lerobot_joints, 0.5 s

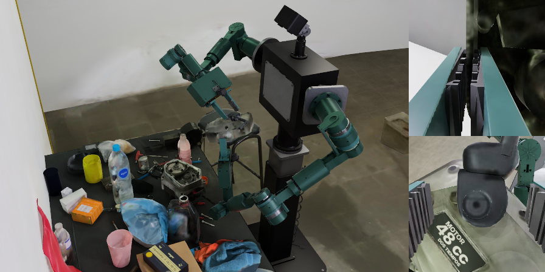R joints -18 110 87 -58 55 113 -46, 299 127 540, -42 66 -62, 89 44 -13, 57. L joints 35 81 28 -49 100 127 -138, 340 163 442, 5 -15 99, -43 -89 -11, 5. Camera 866 1413 1391, -28 -78 -56, -94 34 0
{"right_j1.pos": -18.1, "right_j2.pos": 110.4, "right_j3.pos": 87.1, "right_j4.pos": -57.7, "right_j5.pos": 54.7, "right_j6.pos": 112.7, "right_j7.pos": -46.5, "right_grip.pos": 71, "left_j1.pos": 34.7, "left_j2.pos": 81.2, "left_j3.pos": 27.5, "left_j4.pos": -48.6, "left_j5.pos": 99.9, "left_j6.pos": 127.4, "left_j7.pos": -137.6, "left_grip.pos": 6}

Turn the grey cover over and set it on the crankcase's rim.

{"right_j1.pos": -18.3, "right_j2.pos": 108.1, "right_j3.pos": 80.9, "right_j4.pos": -58.5, "right_j5.pos": 60.6, "right_j6.pos": 108.9, "right_j7.pos": -43.8, "right_grip.pos": 20, "left_j1.pos": 34.7, "left_j2.pos": 81.2, "left_j3.pos": 27.5, "left_j4.pos": -48.6, "left_j5.pos": 99.9, "left_j6.pos": 127.4, "left_j7.pos": -137.6, "left_grip.pos": 0}
